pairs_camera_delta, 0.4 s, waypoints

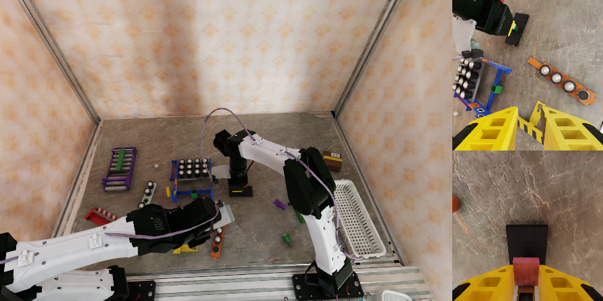R 38 128 895, -1 64 77, -2 -77 64, 19. L -56 191 682, 30 8 95, 38 91 -19, 21. Camera 833, 2 -62 -78

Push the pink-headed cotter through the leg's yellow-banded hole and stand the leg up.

R: position x=+0 y=+2 z=+2 rotation rx=-0.2 ry=+0.1 rz=-0.1 grip=-19 | L: grip=+1
